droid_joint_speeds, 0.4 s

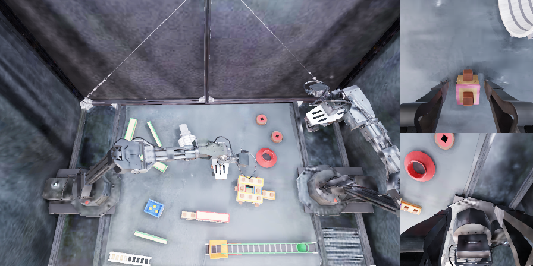R joints -71 -29 27 1 92 0, 192 -396 232, 0 0 -100, 35 -94 0, 55. L joints 11 41 -21 0 69 11, 101 -39 19, 0 1 -100, 100 0 0, 55. Camera -188 18 1056, 40 2 -92, 0 -100 -2

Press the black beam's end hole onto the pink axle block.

[0.09, -0.02, 0.03, -0.02, -0.01, -0.04, 0.06, -0.01, -0.06, -0.06, 0.01, 0.07, -0.01, 0.06]
